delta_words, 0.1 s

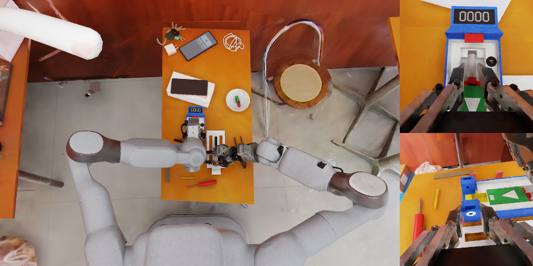R 11 1343 244, -81 58 2, 2 -1 100, 28. L -25 1362 383, 1 82 57, 100 0 -1, 21. Camera 1391, 0 97 25, 100 0 0

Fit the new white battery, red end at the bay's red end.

R right 1 down 2 near 2 tipaway 0 close 28 L right 2 up 14 away 1 tipaway 0 open 1
